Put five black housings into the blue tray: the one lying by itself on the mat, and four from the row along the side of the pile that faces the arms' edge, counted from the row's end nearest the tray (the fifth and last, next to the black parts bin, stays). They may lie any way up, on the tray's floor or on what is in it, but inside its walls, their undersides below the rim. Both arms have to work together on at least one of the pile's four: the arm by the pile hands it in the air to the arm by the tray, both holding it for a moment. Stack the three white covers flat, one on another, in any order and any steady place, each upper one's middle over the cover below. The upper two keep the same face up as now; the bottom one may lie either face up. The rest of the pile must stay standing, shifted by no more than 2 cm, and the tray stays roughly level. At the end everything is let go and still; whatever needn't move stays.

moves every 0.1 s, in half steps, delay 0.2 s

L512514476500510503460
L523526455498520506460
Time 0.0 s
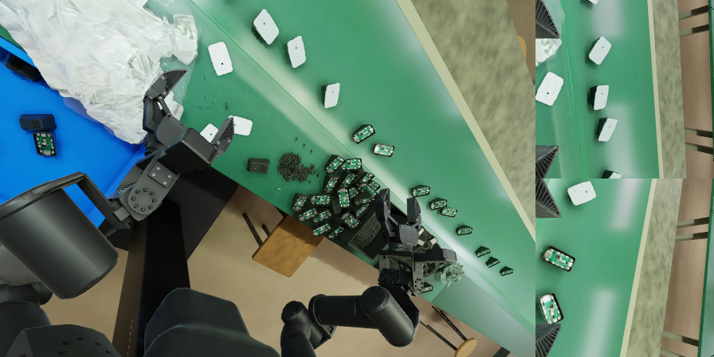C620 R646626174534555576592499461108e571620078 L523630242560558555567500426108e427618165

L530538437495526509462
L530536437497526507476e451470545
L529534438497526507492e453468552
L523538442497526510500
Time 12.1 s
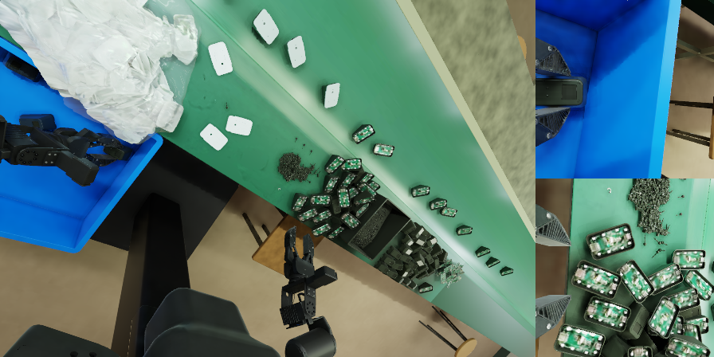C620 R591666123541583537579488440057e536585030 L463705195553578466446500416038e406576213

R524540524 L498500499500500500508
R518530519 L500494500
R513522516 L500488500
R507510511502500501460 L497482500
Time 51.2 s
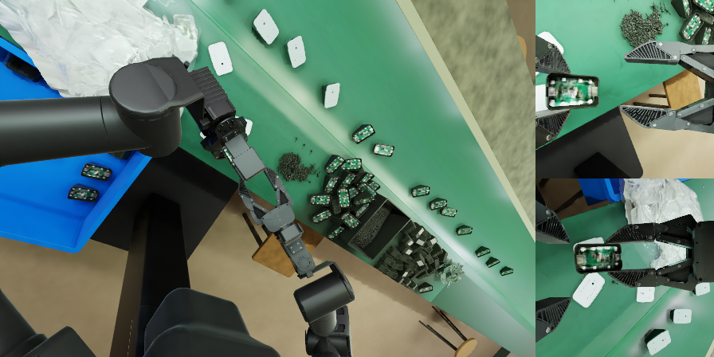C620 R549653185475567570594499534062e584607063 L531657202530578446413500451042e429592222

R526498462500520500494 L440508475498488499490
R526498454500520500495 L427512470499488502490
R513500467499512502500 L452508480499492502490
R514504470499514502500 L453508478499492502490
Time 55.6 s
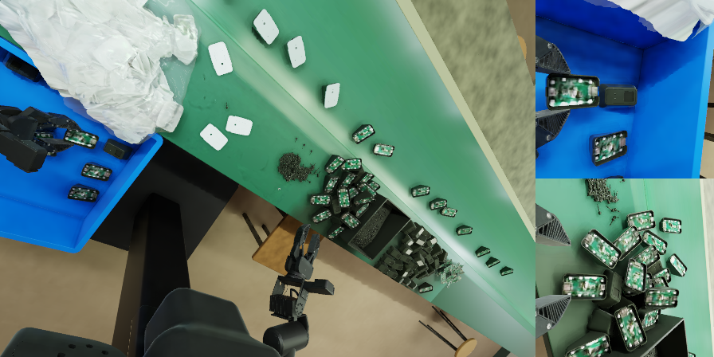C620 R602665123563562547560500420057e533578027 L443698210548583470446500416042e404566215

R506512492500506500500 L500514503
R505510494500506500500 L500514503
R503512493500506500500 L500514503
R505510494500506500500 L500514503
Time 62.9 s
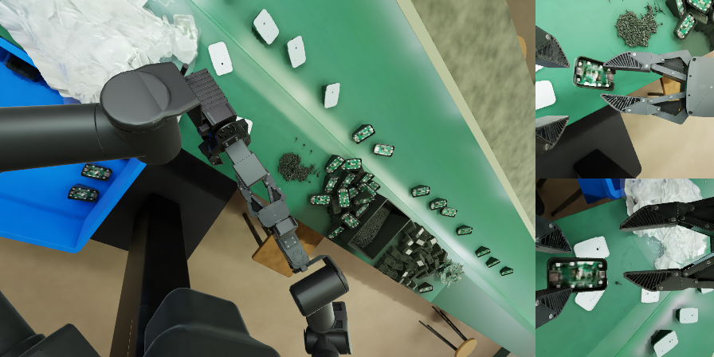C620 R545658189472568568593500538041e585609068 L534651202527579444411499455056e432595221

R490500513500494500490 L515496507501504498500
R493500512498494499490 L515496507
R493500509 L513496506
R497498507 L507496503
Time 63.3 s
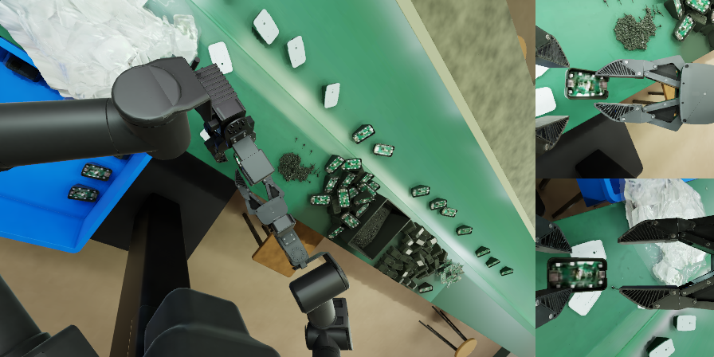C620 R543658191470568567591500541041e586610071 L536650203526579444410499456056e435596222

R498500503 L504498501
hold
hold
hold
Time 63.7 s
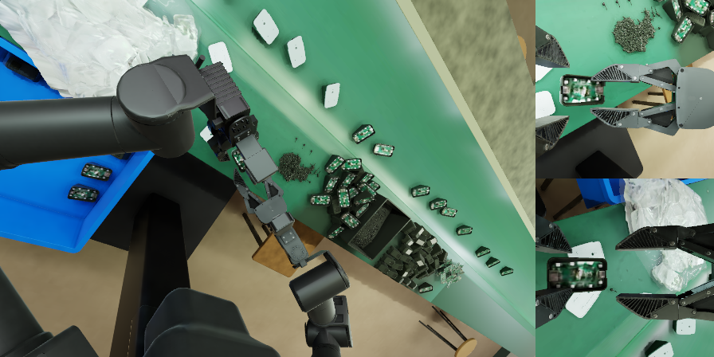C620 R543658192469568566591500542041e586611072 L537650204527579444410500456056e436597222

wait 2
L505510494500502503500
L510522485
L509526479
L508524481
L507520485
L506516487
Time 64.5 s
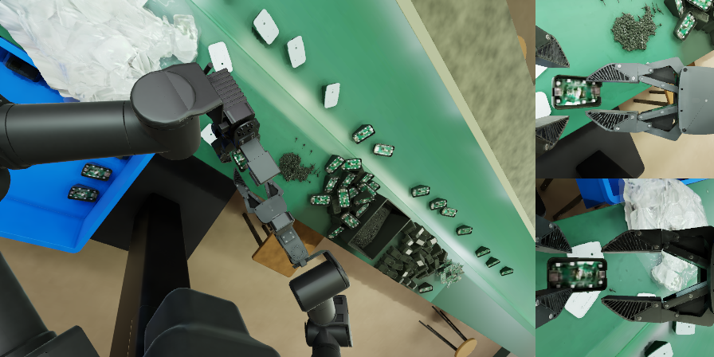C620 R543658192469568566591500542041e586611072 L539654201525579444410499457056e438599222

L502508494500500500460
L500504497500500500460
L500500500500500500460
L500500500498500499460
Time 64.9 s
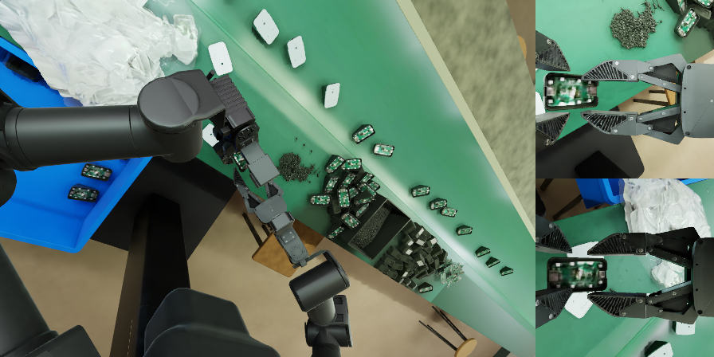C620 R543658192469568566591500542041e586611072 L540656199525579444410498457042e439600221

L500500500498500499460
L500500500500500500460
R502500501501500498523
R502500501501500498523
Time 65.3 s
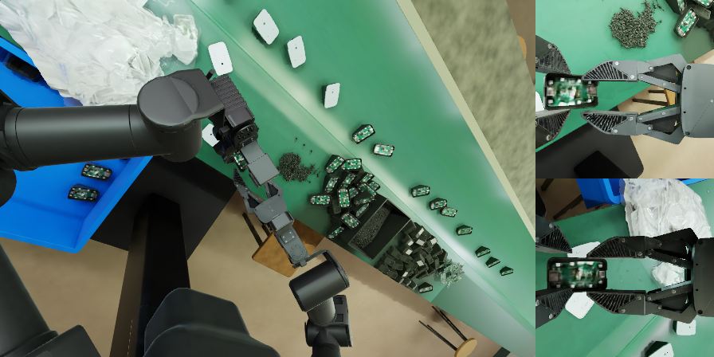C620 R543658192469568566591500542041e586611072 L540656199525579444410498457042e439600221

R500498500500500500521
R501500498500500500509
R504494495500502500500 L484502513500496500490
R505490491500506500500 L469502526498492499490
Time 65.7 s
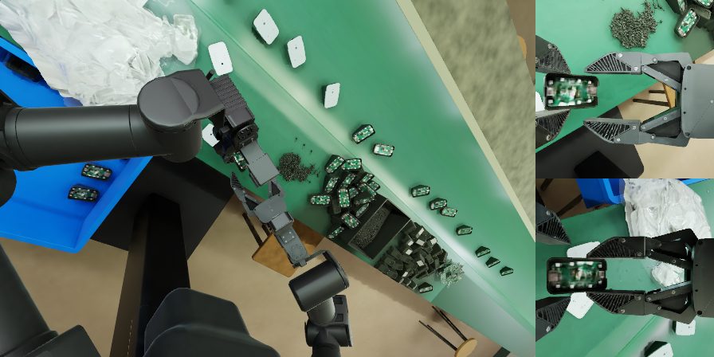C620 R543658192469568566591500542062e586611072 L540656199525579444410498457042e437599221

R506490487500508500500 L447506519500488500490
R505492484499508502500 L433508500501486498490
R503492487499506502500 L439508490500490500490
R504492488500506500500 L440508483500490500490
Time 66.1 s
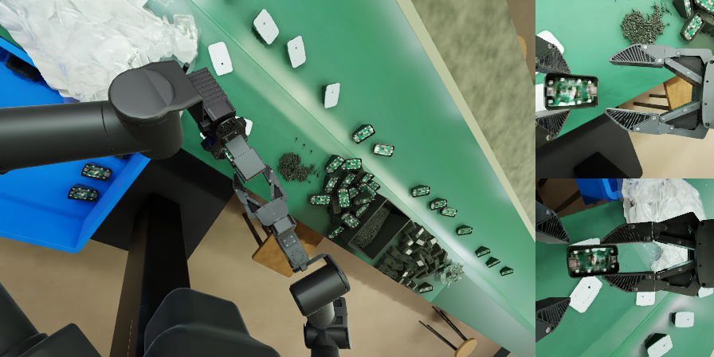C620 R545656190473568568593500538063e585610070 L531657202530578446413499450042e429595220

R506494487502506501500 L439508474498488499490
R505494484500506503500 L427512467499488502490
R504498488 L448508476500492500490
R506496489500506500500 L449506474500494500490
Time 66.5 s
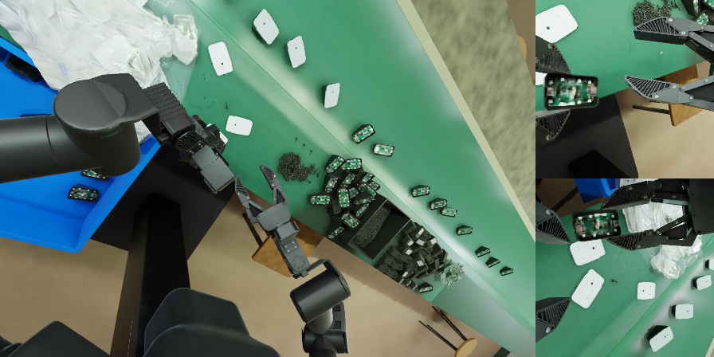C620 R546655188475567570594500534063e583610067 L519658198536578448418500443042e416584218

R508496486498508499500 L441506471498490499490
R507496482497508500500 L428510465499488502490
R504496488 L444510473499492502490
R506498489500506503500 L444508473499494502490
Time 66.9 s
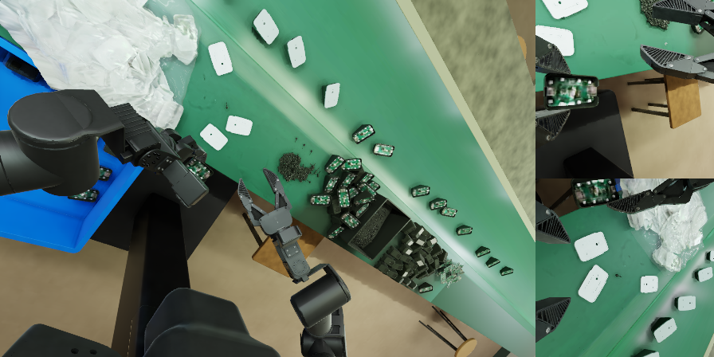C620 R548654186479568570596499529063e582609064 L508660193541577451423501437042e409569218

R510498487502506501500 L437508473499490502490
R511500483500508500500 L423510469498488503490
R507500488 L442508474496492502490
R504500488499504502500 L438508478498494503490
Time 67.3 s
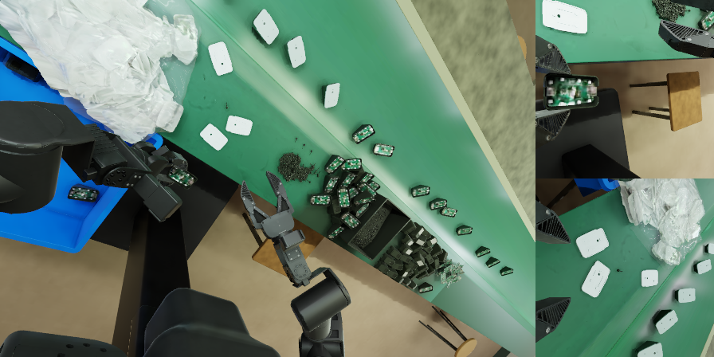C620 R550653184482567572597499525063e580608061 L498661189545577455427502431042e408552221

R510498487499506502500 L434506483500492503490
R512500484499508502500 L418508481501492506490
R507500488500506500500 L441506484500496503490
R507502488500506500500e504490488 L439506487501496506490
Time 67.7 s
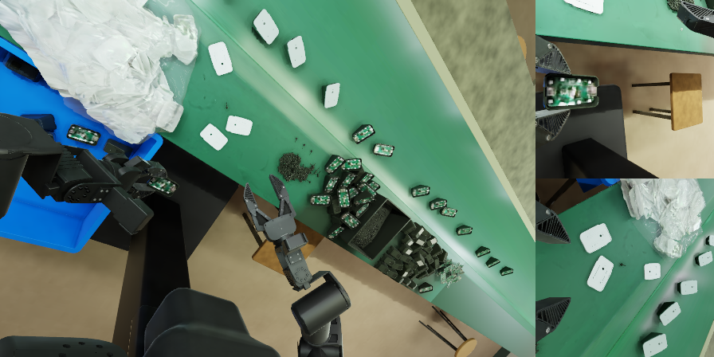C620 R552653182485568572598500521063e579607058 L486661185547577457431501428042e411541223

R510500487500506500500e506488487 L432504492502494504490
R514502486497508500500 L419506489501494506490
R509500489 L441504491501494506490
R507500491500506500500 L443504495502494504490e515482507
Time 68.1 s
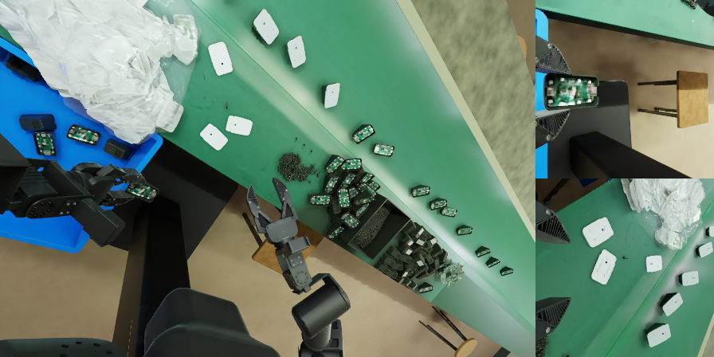C620 R555653180489568572599499516063e578606055 L473662183547578459434501425042e413535224

R509502489502506501500 L433502498503494502490
R511504486500508500500 L415504494501494506490
R510504487 L440502495499496504490
R509502489499504502500e504488488 L441502497501496506490
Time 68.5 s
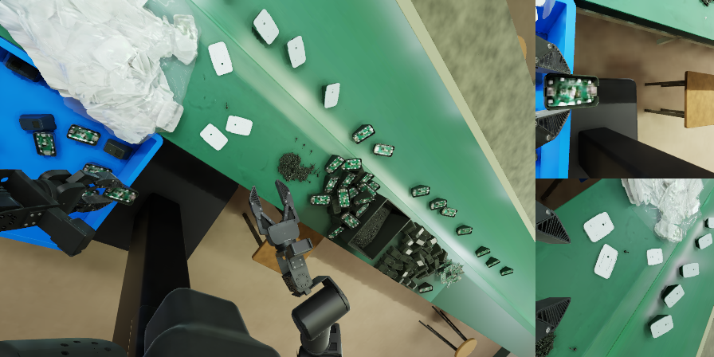C620 R557653178492568573599500511063e577604053 L461663183547580463437501422042e415532225

R512502489499506502500e506486487 L434502499502494504490
R516504487500508500500 L418502496502494504490
R509504489 L440502498502496504490
R510506487497506500500 L441506497501494506490
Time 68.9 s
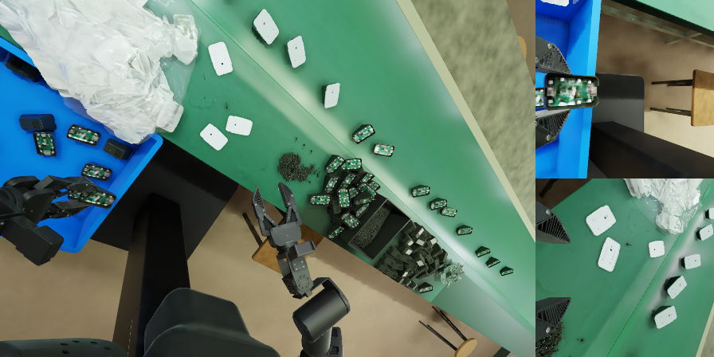C620 R559652177495567574600500507063e577603050 L449663182547581465439501420042e415531224

R514506486498508499500 L436508497502494504490
R513504487500508500500 L420512495502494504490
R507504488 L443508495
R510504490499506502500 L447522496500496503490
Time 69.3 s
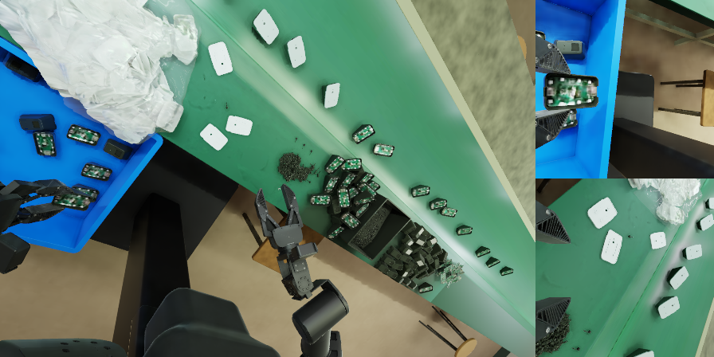C620 R561653175498568574600500503063e576601048 L437664182546583468442501418042e414533224

R512504489499508502500 L446534498500494503490
R513504487500508500500e502486488 L437542496502494504490
R507504491e509486492 L457528496
R509508489497504500500 L470540496
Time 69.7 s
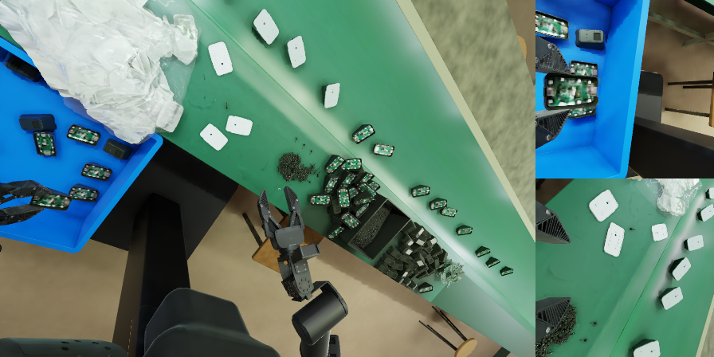C620 R564653173502567574600500498063e575600046 L426670182546584471445501416042e410539222

R513506487499508502500 L474558497
R514506486500508500500 L474570497
R509506489499506502500 L484548500
R510508487497506500500 L493550502
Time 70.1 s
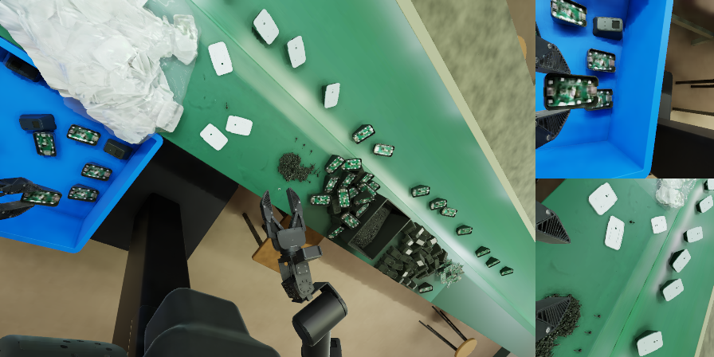C620 R566654171505567574600500494063e575598044 L420681181546584471446500416042e405549219

R514506488500508500500 L498558503
R513506487500508500500 L503560502
R510506487497506500500e505490494 L501544506
R507504491499504502500e508490496 L502536504
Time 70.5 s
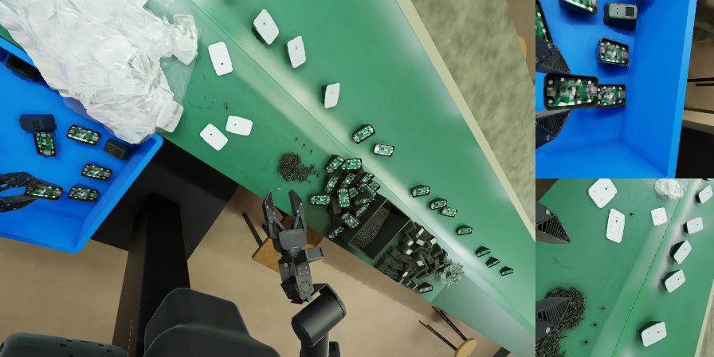C620 R569655170508567573599500489063e573596042 L418691181545584470446500416042e402559214

R508504493500504500500 L502532504
R509506492 L503526502
R506506492498504499500 L503522502
R505504494 L502518501
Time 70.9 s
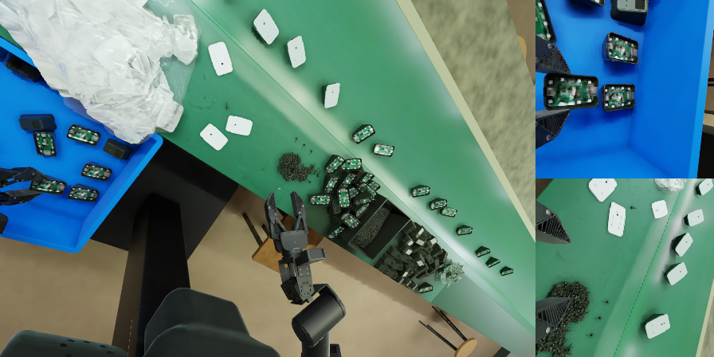C620 R570655168510568573599500486063e574595041 L418698181545584471446500416042e401565211

R502504494 L503514502
R502504494499502502500 L503514502
R504502495 L503514502
R504502495500502500500e510492497 L502514501
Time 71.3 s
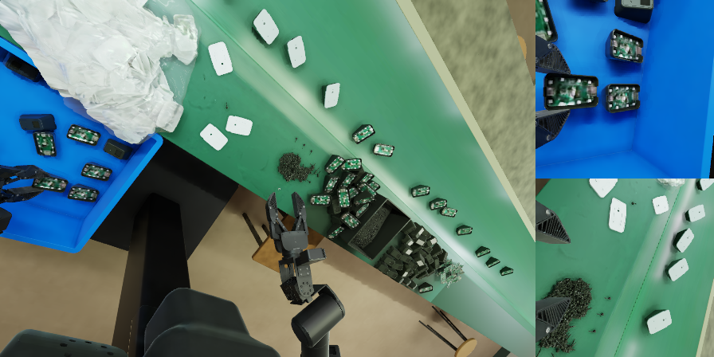C620 R571655168512568573599500485063e573595041 L418701181545584471446500416042e401568209

R501504496e511490499 L502508501
R497506495 L503504502
R495504496
R497504498
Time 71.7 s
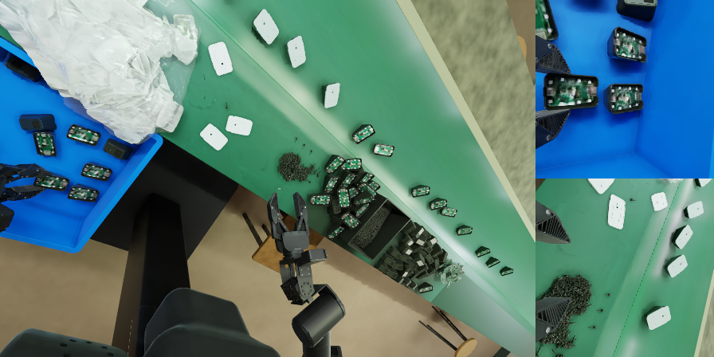C620 R572655168513567573599499484063e574594041 L418703181545584471446500416042e401570209

hold
hold
L500500500500500500516
L500498500500500500516
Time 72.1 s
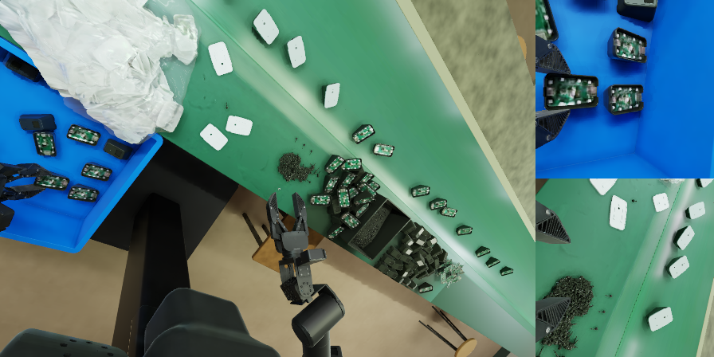C620 R572656167512568573599499484063e574594041 L418703181546584471446500416042e401570209

L500498500500500500514
L500498500500500500507
L500486500
L500474500
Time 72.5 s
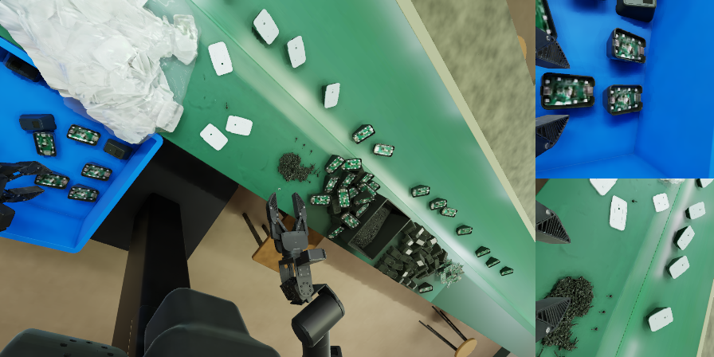C620 R572656167512568573599500484063e574594041 L419703181546584471446500416055e401569209

L497450500
L495432496
L494412495
L495398493
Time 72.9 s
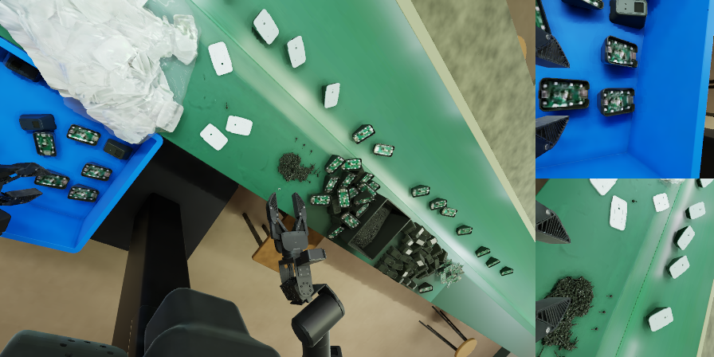C620 R572656167512568573599500484063e574594041 L419694182546584472446501416056e402561213

L492396494
L493400492
L496440492
L497480495
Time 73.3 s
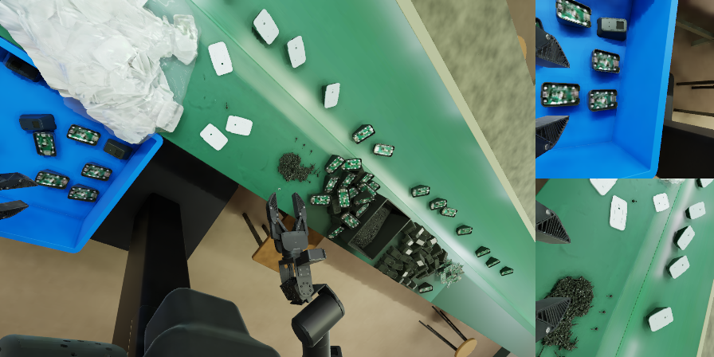C620 R572656167512568573599500484063e574594041 L419674182546584472446501416056e406546220

L499498494
L498500496
L497500498
L497500498
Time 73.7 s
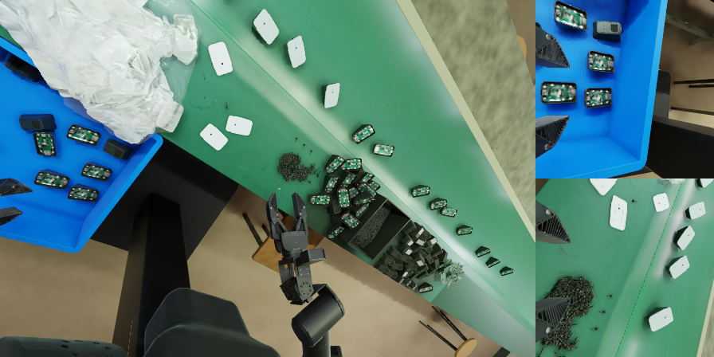C620 R572656167512568573599500484063e574594041 L419671182546584471445501416056e409542221

hold
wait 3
L526496500498502499500
L550494502
L573490507498506496500
